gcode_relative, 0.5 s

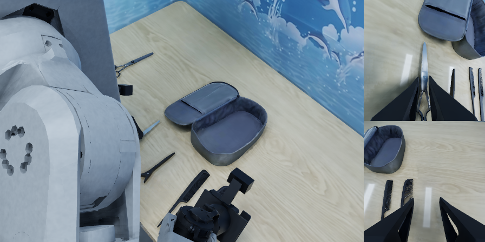R 286 -218 84, 69 12 -71, 15 -99 -2, 49. L 270 108 24, 60 -25 -75, 21 -86 46, 18. Camera -72 -476 948, 39 47 -79, 77 -64 0

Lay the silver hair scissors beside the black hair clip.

T1 G91 G1 X0.0 Y0.0 Z0.0 A0.0 B0.0 C0.0 S49.7
T2 G91 G1 X-3.3 Y-5.2 Z-4.8 A-0.7 B0.1 C0.3 S3.6
